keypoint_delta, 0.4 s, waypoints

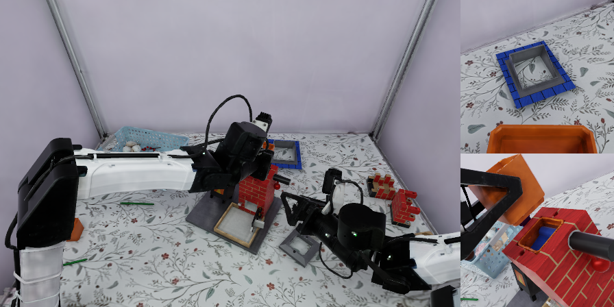R 148 490 418, -46 15 87, 77 55 31, 61. L 77 450 539, 44 41 80, 87 4 -50, 48. Camera 678, 0 64 77, 100 1 0

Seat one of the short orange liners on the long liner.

R500500500496497499503502502 L499516500481508509502503495
